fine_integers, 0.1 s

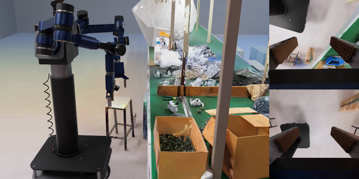R 344 -336 210, 0 0 -100, 0 -100 0, 75. L 352 38 170, 10 -30 -95, 94 33 0, 75. Base. Camera 580 -1866 860, -6 94 -34, 100 6 0
34390,-33636,20995,-31414,-14,50,7540,35166,3818,17047,16563,23413,-2717,7535,0,0,0

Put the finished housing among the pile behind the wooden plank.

34372,-33650,20992,-31424,-19,62,7540,35145,3828,17050,16577,23389,-2695,7536,987,113,8
